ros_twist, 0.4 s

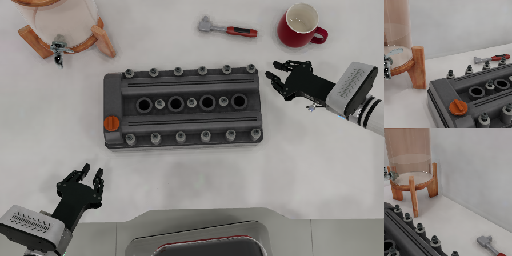R 427 -192 157, 61 64 -48, 72 -69 0, 22. L 251 204 161, 76 -34 -55, -41 -91 -1, 22. Camera 160 12 972, 20 -2 -98, -10 -99 0

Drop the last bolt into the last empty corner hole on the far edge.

right_twist: {linear: {x: -0.022, y: -0.025, z: 0.004}, angular: {x: 0.00, y: 0.00, z: 0.00}}
right_gripper: {position: 0.023}
left_twist: {linear: {x: 0.000, y: 0.000, z: 0.000}, angular: {x: 0.00, y: 0.00, z: 0.00}}
left_gripper: {position: 0.023}
